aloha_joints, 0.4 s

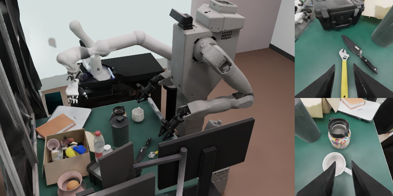R joints 39 -4 6 130 -4 -41 -7, 358 -179 162, 77 3 -64, 4 -100 0, 37. L joints -43 6 -6 -127 15 29 -24, 324 233 129, 76 18 -62, 24 -97 0, 41. Camera 873 1507 1388, -27 -78 -56, -94 33 0
[-0.754, 0.097, -0.107, -2.219, 0.259, 0.507, -0.426, 0.45, 0.682, -0.070, 0.105, 2.276, -0.065, -0.714, -0.127, 0.41]

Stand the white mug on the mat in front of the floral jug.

done
